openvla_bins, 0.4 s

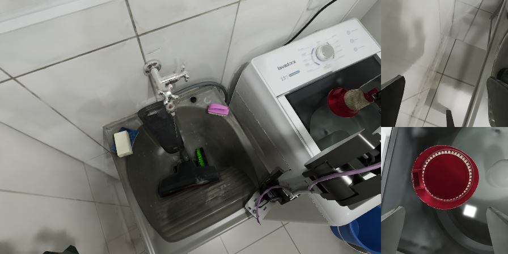R 569 -89 640, 39 -31 86, 65 76 -3, 87. L -266 270 389, -61 -33 72, 70 -66 28, 87. Camera 781, 0 -39 -92

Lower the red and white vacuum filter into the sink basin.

127 128 128 129 128 128 255 128 128 128 128 128 128 255
